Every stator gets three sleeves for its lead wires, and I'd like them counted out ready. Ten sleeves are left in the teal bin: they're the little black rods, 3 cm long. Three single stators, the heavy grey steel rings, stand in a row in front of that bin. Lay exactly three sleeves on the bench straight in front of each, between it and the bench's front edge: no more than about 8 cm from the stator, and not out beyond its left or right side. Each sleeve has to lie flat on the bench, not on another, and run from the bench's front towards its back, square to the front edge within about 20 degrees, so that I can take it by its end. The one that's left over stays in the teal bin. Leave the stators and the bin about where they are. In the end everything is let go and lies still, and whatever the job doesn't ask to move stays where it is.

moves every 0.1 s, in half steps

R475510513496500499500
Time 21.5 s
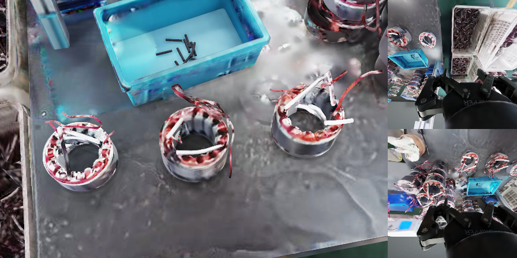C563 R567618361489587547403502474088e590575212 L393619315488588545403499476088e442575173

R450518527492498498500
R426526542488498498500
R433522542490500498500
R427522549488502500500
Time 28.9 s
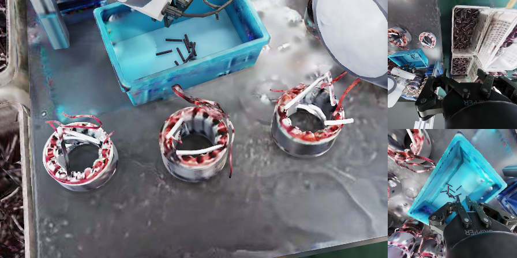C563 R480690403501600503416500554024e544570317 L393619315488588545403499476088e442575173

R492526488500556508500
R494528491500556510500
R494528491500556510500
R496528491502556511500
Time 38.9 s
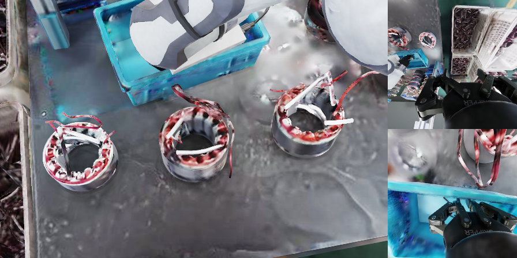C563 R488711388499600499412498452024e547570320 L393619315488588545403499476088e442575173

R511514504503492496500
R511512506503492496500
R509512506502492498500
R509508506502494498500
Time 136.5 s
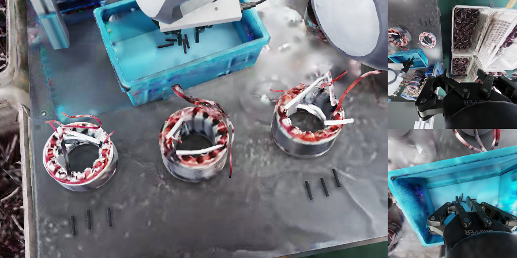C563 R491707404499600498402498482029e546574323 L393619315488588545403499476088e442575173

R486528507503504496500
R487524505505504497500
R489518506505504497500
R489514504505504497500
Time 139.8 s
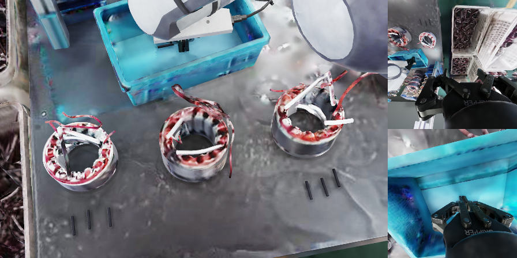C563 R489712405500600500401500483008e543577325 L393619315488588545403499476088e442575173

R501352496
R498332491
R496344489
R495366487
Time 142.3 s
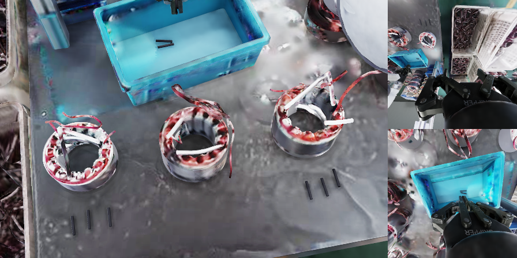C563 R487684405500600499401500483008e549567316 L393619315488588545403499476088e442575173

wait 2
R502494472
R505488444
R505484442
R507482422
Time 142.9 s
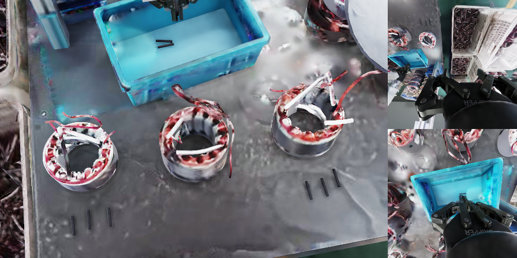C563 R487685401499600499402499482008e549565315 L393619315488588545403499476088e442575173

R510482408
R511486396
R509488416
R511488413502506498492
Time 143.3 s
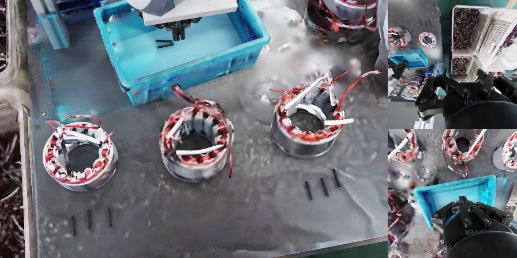C563 R488684388499600498402499480008e552560307 L393619315488588545403499476088e442575173

R512490411502506498492
R511490402502506498492
R508490420502506498492
R509488416502506498492
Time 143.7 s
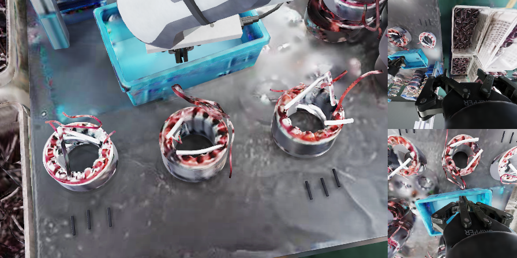C563 R489684378500600498402499480008e554556301 L393619315488588545403499476088e442575173

R507488412502506498492
R509488404502506500492
R505488422504506501492
R508486418504506501492
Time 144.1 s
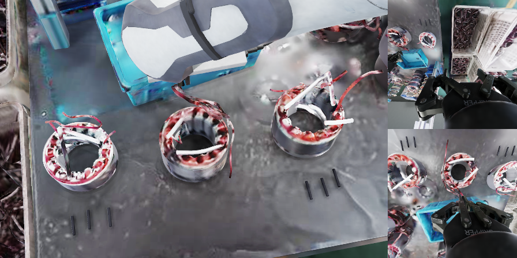C563 R491684365500600498402500480008e558553293 L393619315488588545403499476088e442575173

R509486414504506501492
R509486404502506500492
R507486424502506498492
R506486420502506498492
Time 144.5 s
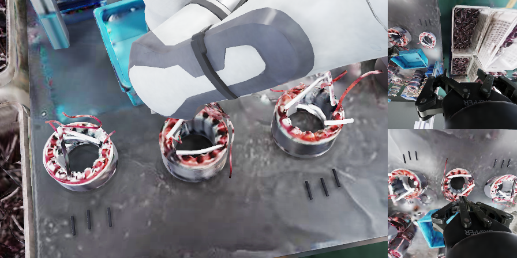C563 R492684353500600498402500479008e561551286 L393619315488588545403499476088e442575173

R507486416504506501492
R507486405504506501492
R505486424504506501492
R506486420504506501492
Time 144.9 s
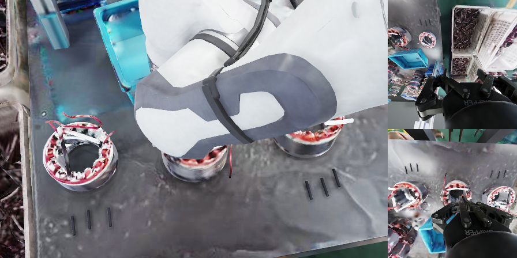C563 R493684342500600498402500479008e564549279 L393619315488588545403499476088e442575173

R506486418504506501492
R507488405504504501492
R505486425504504501492
R503506431504504501492
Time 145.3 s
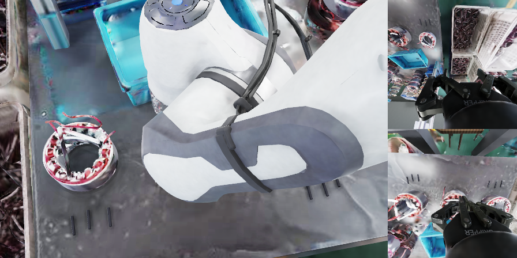C563 R494685330501600498402500479008e567548273 L393619315488588545403499476088e442575173

R504526438504506503492
R503546433504506503492
R502566441502506500492
R497580453
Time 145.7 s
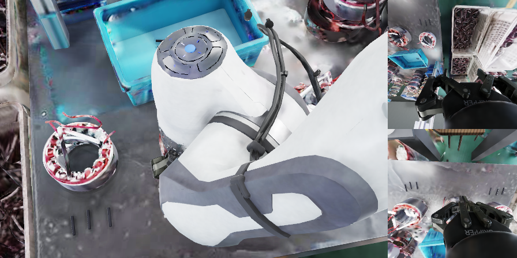C563 R496691322500600500402500479008e567548271 L393619315488588545403499476088e442575173

R491592464
R486574477
R482578486
R483580495
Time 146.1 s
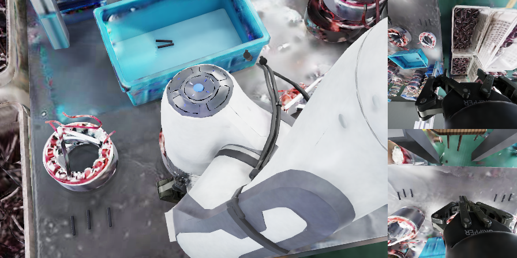C563 R497702318499600500402499480008e561549278 L393619315488588545403499476088e442575173

R482574500
R483568503
R485552505
R482540509
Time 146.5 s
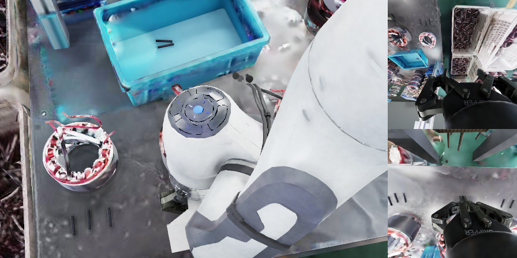C563 R497710317500600499402499480008e555552286 L393619315488588545403499476088e442575173

R482528511
R482520509
R482516507
R480512506
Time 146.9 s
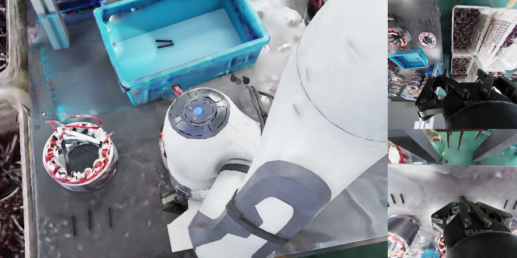C563 R497712317500600499402499481008e553553289 L393619315488588545403499476088e442575173

R481508504502502500517
R481508504502500500517
R490462500502500498517
R499416494500500498508
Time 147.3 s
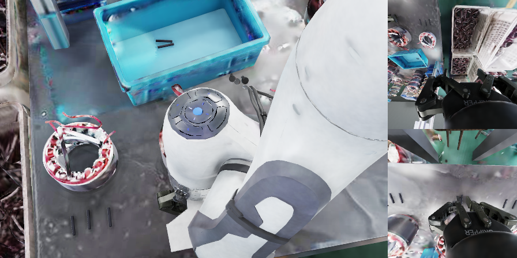C563 R496712317499600499402499481025e554553287 L393619315488588545403499476088e442575173

R499372504
R500334518
R504360521506498499522
R500370543506498501522
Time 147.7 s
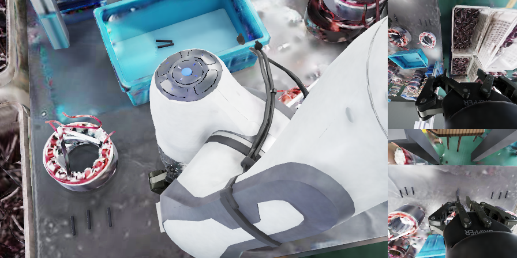C563 R495694320500600499402500481032e564549274 L393619315488588545403499476088e442575173

R496388562504496501521
R490422582500496500509
R482450598
R479474604
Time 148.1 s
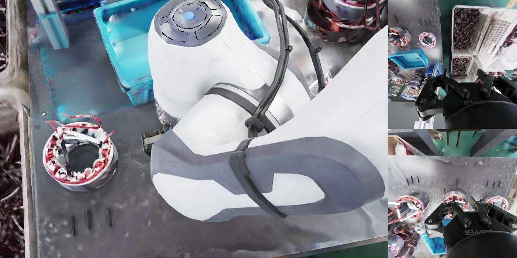C563 R494682331498600502402498481047e570548269 L393619315488588545403499476088e442575173

R482492578497496495500
R480504578495496495500
R477508583495494495500
R475506597495494495500
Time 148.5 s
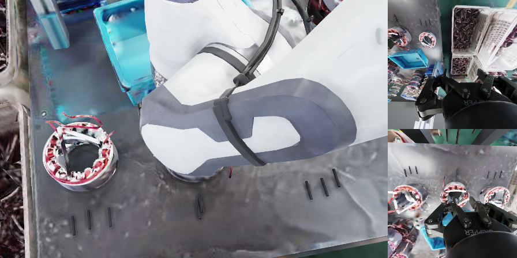C563 R492682342497600501402497481047e566549275 L393619315488588545403499476088e442575173

R480504582497496493500
R479504586497496493500
R478504587497494493500
R477502597497494493500
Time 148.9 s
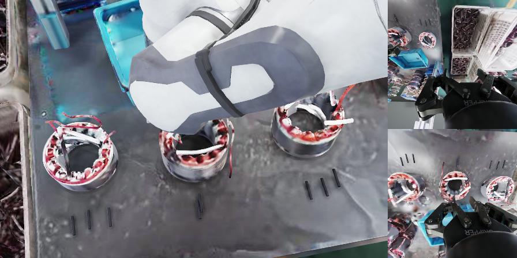C563 R490682353498600501402498481047e562550284 L393619315488588545403499476088e442575173

R482502580497494495500
R481502586497494495500
R480504590499494494500
R478502600499494494500
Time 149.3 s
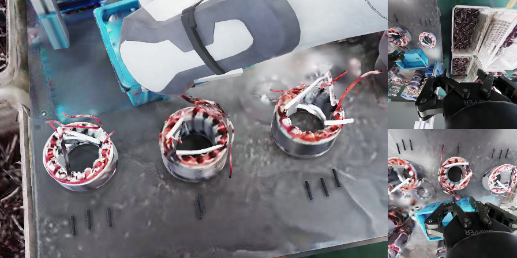C563 R488682364497600501402498480047e558552292 L393619315488588545403499476088e442575173

R482502582499496494500
R481504586497496495500
R482504590497494493500
R480502602499494494500
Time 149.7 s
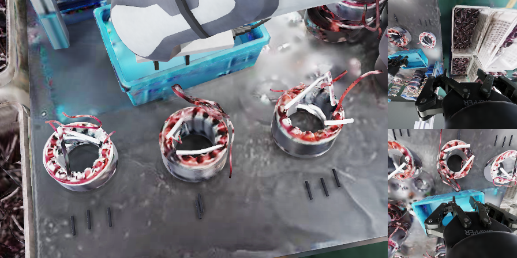C563 R485682375497600500402498480047e555556299 L393619315488588545403499476088e442575173

R483502584499494494500
R481508586499494494500
R480514590499494494500
R478516600499494494500
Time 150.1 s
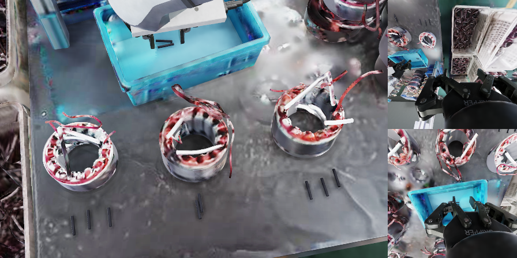C563 R483683387498600501402498479047e552560306 L393619315488588545403499476088e442575173

R484514580499496496500
R485532576497496495500
R486550573499496494500
R483564576499494494500
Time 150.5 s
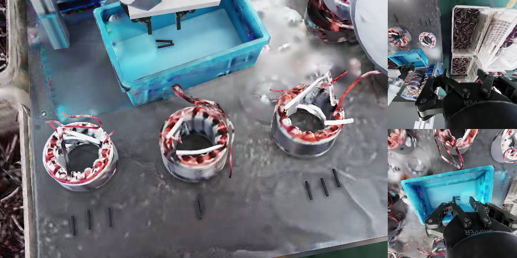C563 R481687397498600500402498479047e549565314 L393619315488588545403499476088e442575173

R486554562499494494500
R485564554499494496500
R487574544501496496500
R490580541501496496500
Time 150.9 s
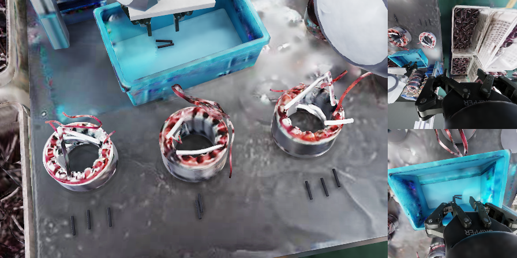C563 R480697402498600499402498479047e545572321 L393619315488588545403499476088e442575173

R491568535503496496500
R492562529503496496500
R493552523503496496500
R495544517503494496500
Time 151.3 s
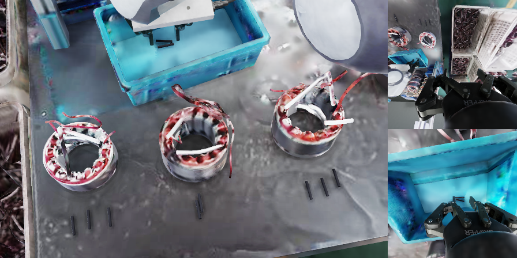C563 R480707404498600498402498479047e543578326 L393619315488588545403499476088e442575173

R495536515503494496500
R495530513505494497500
R495526513505496497500
R495524513503496496500
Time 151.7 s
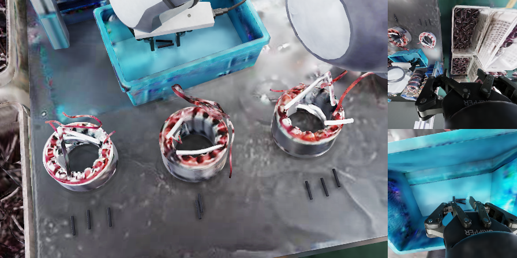C563 R480711404498600498402498479047e542580327 L393619315488588545403499476088e442575173

R496516511503496496500
R496514511503496496500
R495514513505496497500
R496514511505496497500
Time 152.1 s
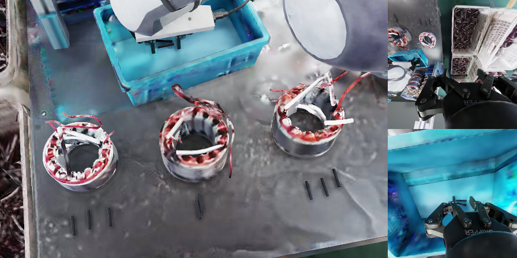C563 R480713404498600498402498479047e542581328 L393619315488588545403499476088e442575173

R496514511503496495500
R498514510503496495500
R496512509503496495500
R496508511503496496500
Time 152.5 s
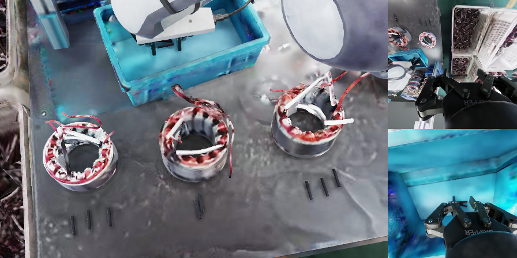C563 R480714404498600498402498479047e542582328 L393619315488588545403499476088e442575173

R496508511503496496500
R496508511503496496500
R496506511503496496500
R496506511503496496500
R496506511503496496500
R496506507
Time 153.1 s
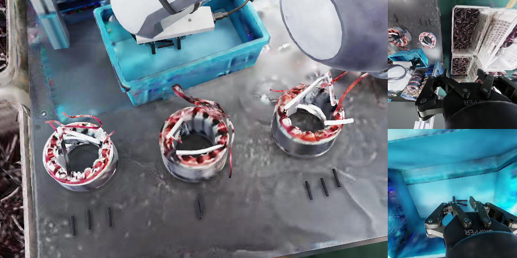C563 R480714405499600499403499478047e541582329 L393619315488588545403499476088e442575173

R497506505
R498506502
R500506500
R500506498
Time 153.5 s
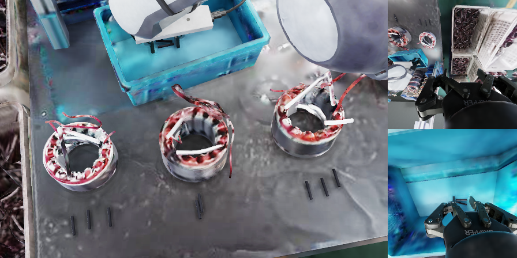C563 R479714406499600500403499476047e541583329 L393619315488588545403499476088e442575173

R500506498
R500506498
R500506498
R500504498500502500460
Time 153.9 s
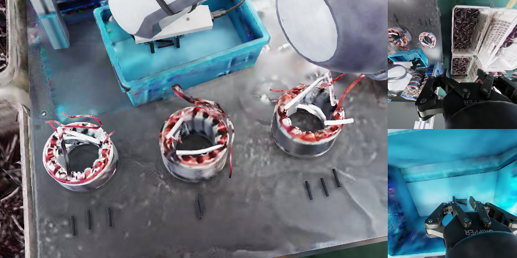C563 R479714406500600500403500476047e541583329 L393619315488588545403499476088e442575173

R500504498500502500460
R500504498500502500460
R504502493498502500468
R504486491498502500468
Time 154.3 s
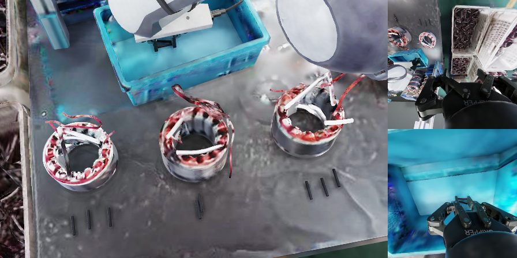C563 R479714406500600500403500476033e541583329 L393619315488588545403499476088e442575173

R504470489498502500467
R509464477
R513460466
R517462456
R520466451
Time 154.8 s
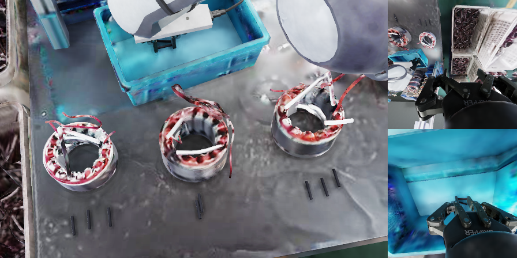C563 R479714406500600500403500476033e541582328 L393619315488588545403499476088e442575173

R522468449
R521472455
R518476461
R515480466
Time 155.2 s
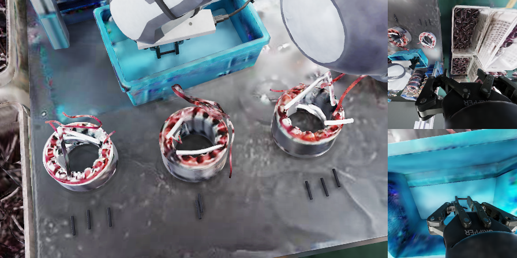C563 R481714402501600499403500475033e541581327 L393619315488588545403499476088e442575173

R514484470
R512488472
R514492472
R514494472
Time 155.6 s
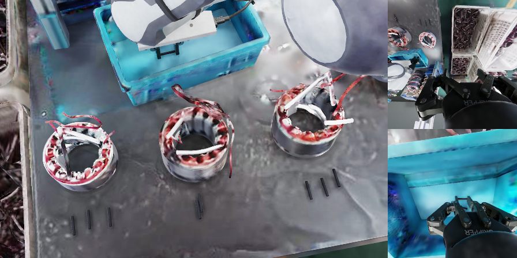C563 R481714402500600500403500475033e541580327 L393619315488588545403499476088e442575173

R514494472
R512494472
R512494472
R514494472
R514494472
R514494472
R512494472
R512494472
R514486472
R514478472
R514478472
R514480472
R514482472
R514486472
R514488472
R514490472
R514490472500504500514
R512490472500504500513
R514490472500504500513
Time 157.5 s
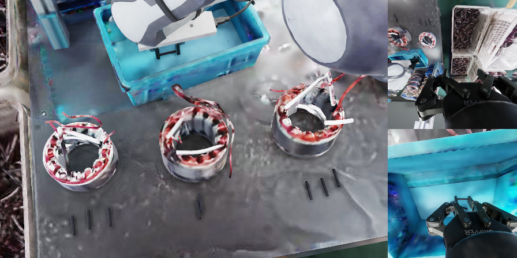C563 R481714401500600499403500475041e541580327 L393619315488588545403499476088e442575173

R512490472500504500510
R511486476
R511486476
R510486480
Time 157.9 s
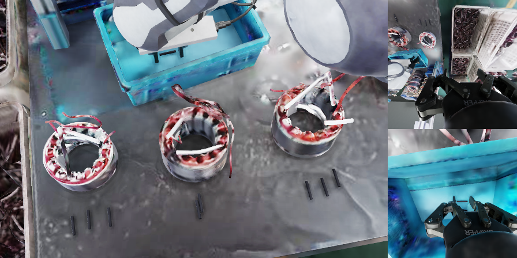C563 R481714399500600500403500476046e542579326 L393619315488588545403499476088e442575173

R509488487
R505490497
R502494502
R499498506
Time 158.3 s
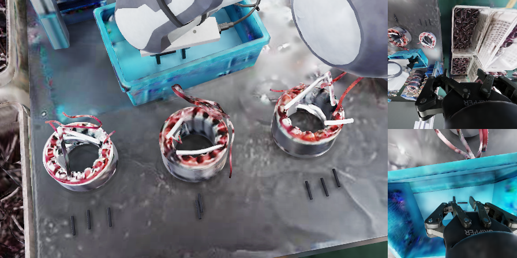C563 R483712398501600500403500477046e542577324 L393619315488588545403499476088e442575173

R499492506
R497484504
R497478504500516502500
R497472504500534502500
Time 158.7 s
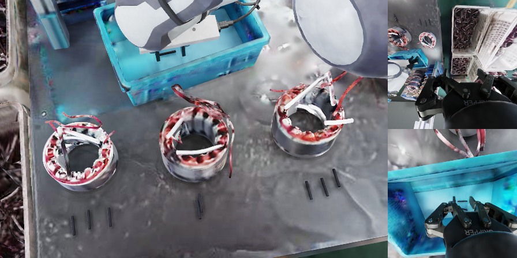C563 R482710399500600501402500481046e543576323 L393619315488588545403499476088e442575173

R500472500498546502500
R501474496496552501500
R500476492496554501500
R498476489496554499500
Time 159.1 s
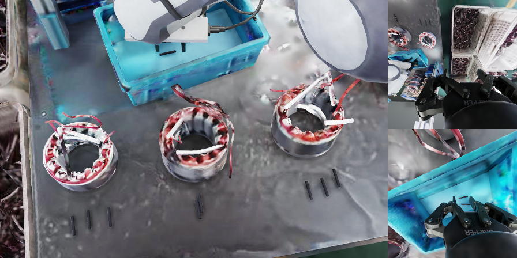C563 R483707400500600502400500506046e543574321 L393619315488588545403499476088e442575173

R498478489496554499478
R498478487494556501478
R498478489494556501478
R500478490494556501494
